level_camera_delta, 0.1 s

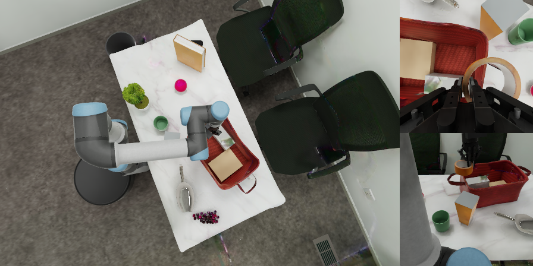R 44 1276 160, -14 98 -14, -70 0 71, 12. Camera 1508, 0 99 11, 100 0 0

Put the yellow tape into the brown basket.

R510504403499505501489
